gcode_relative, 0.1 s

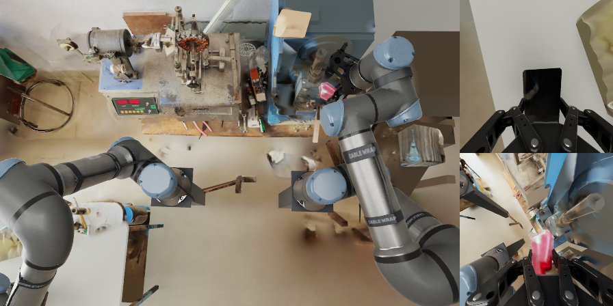R 290 -295 506, 10 14 -98, 88 -48 2, 46. L -428 766 290, 0 0 -100, 99 -12 0, 77. Camera -113 -9 1434, 21 5 -98, 4 -100 -4

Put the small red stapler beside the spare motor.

T1 G91 G1 X-15.9 Y-20.4 Z-9.0 A-0.8 B0.0 C-3.4 S5.9
T2 G91 G1 X0.0 Y0.0 Z0.0 A0.0 B0.0 C0.0 S37.2
